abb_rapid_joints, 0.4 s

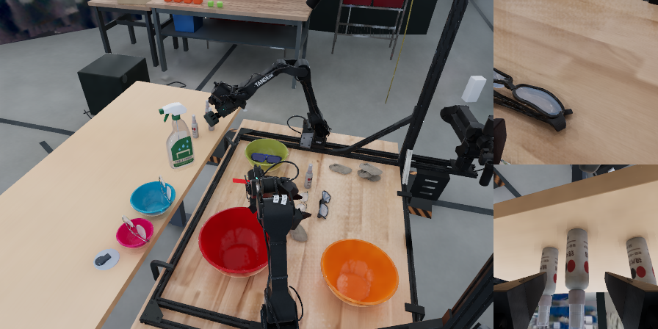R joints -76 110 72 -12 23 25, 488 -407 113, 67 -24 -70, 33 94 -1, 66. L joints 23 116 71 -28 64 72, 5 37 111, -79 -45 -42, -50 87 -1, 79. Camera -33 887 981, 21 -74 -64, -96 -27 0
T_ROB_R: MoveAbsJ [-76.1,110.5,72.5,-12.2,23.4,24.8], vmax, fine, tool0;
T_ROB_R: g_MoveTo 65.9;
T_ROB_L: MoveAbsJ [22.6,115.5,70.8,-28.0,64.4,72.5], vmax, fine, tool0;
T_ROB_L: g_MoveTo 79.1;

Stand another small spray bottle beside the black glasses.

T_ROB_R: MoveAbsJ [-76.8,113.3,73.6,-10.3,22.9,24.1], vmax, fine, tool0;
T_ROB_R: g_MoveTo 65.8;
T_ROB_L: g_MoveTo 79.5;
